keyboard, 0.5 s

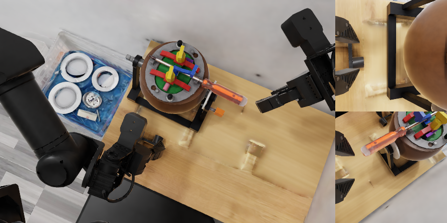R 232 647 175, -25 97 4, 84 19 51, 43. L -51 831 108, 24 90 37, 89 -5 -46, 49. Camera 884, 0 97 23, 100 0 0

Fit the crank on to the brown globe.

L> a2 f2 z4
